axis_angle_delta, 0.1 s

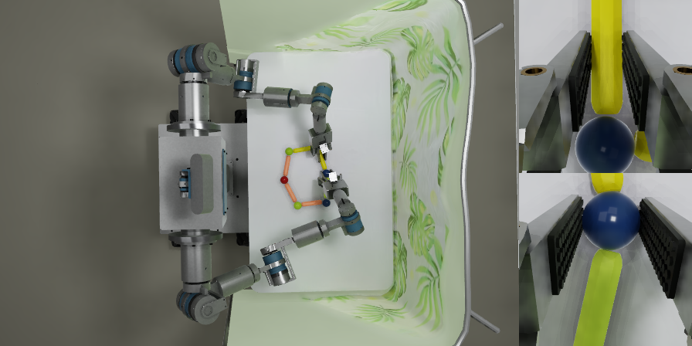R 488 20 24, -4 35 -94, 99 14 1, 33. L 468 84 22, 15 -45 -88, -95 -32 0, 18. Camera 163 26 1991, 2 0 -100, 100 -2 2

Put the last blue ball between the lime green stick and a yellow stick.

right position: 0.0 0.0 0.0; gripper: 2.3
left position: 0.0 -0.1 0.1; rotation: -0.97 0.23 -0.01 0.6; gripper: 1.1
